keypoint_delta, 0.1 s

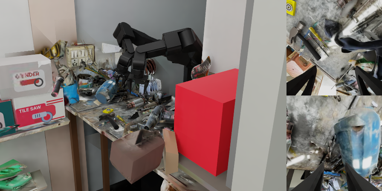R -151 593 1859, -25 95 19, -86 -31 40, 38. L -32 543 1548, -7 99 11, 99 8 -14, 71. Camera 740, 0 34 94, 100 0 0

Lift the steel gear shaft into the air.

R527508529493500511487490511 L500500500495500501504500500
